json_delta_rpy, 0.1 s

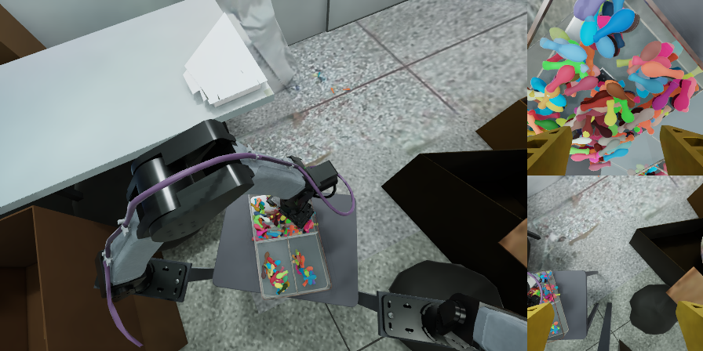R 278 -355 316, 49 -2 -87, 0 -100 2, 93. L 217 -7 -104, -1 2 -100, -52 -85 -1, 66. Camera 51 0 561, 37 11 -92, 13 -99 -7

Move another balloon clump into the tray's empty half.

{"left": {"position": {"x": 0.1, "y": -0.5, "z": -2.7}, "rotation": {"roll": 0.0, "pitch": -0.1, "yaw": 0.1}, "grip": 0.72}}
